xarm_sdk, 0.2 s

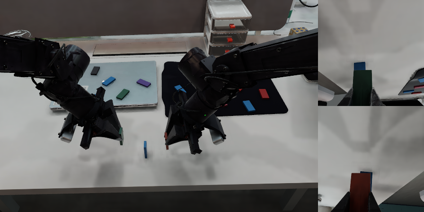R 289 2 59, 3 54 -84, -100 -3 -6, 19. L 300 123 75, -1 -55 -84, 99 -11 6, 20. Camera -100 35 520, 74 -2 -68, -5 -100 -3
right.set_servo_cartesian([289.0, 2.0, 58.8, -176.0, 32.7, -85.9])
right.set_gripper_position(192)
left.set_servo_cartesian([299.9, 123.0, 75.0, 176.2, 33.0, 81.8])
left.set_gripper_position(193)

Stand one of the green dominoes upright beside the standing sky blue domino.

right.set_servo_cartesian([287.9, 6.2, 52.9, -178.2, 34.2, -89.4])
right.set_gripper_position(0)
left.set_servo_cartesian([293.9, 118.1, 70.8, 178.4, 34.9, 84.6])
left.set_gripper_position(0)
